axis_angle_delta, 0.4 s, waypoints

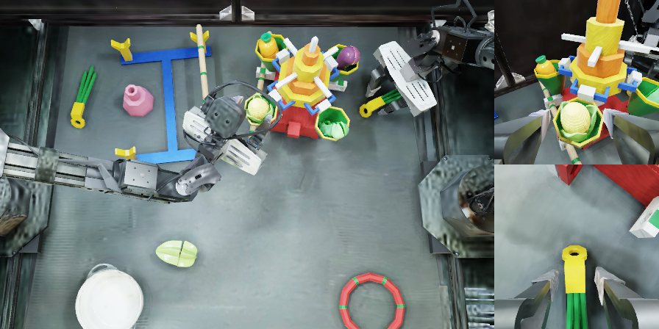R 220 -296 29, -12 24 -96, 89 45 0, 37. L 150 -33 155, 75 -54 -38, -58 -81 3, 54. Camera -151 -21 908, 26 0 -97, 0 -100 0

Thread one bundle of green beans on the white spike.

right position: -0.3 0.0 -0.1; rotation: -0.19 0.38 0.91 0.6; gripper: 3.6
left position: -1.4 0.8 0.7; rotation: 0.49 -0.06 -0.87 1.2; gripper: 5.5
